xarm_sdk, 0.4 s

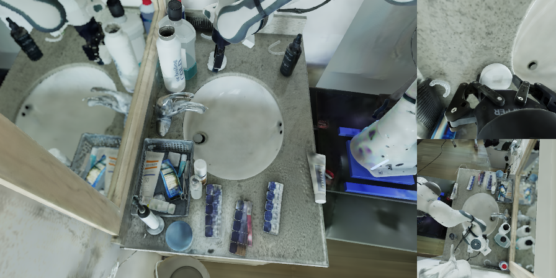R 577 -274 9, 16 6 -99, -4 100 6, 88. Camera 518 457 788, 5 -46 -89, -99 -12 0
arm.set_servo_cartesian([577.2, -274.3, 9.0, 176.6, 9.3, -178.2])
arm.set_gripper_position(850)

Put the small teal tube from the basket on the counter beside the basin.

arm.set_servo_cartesian([577.9, -267.8, 104.1, 175.8, 9.9, -179.1])
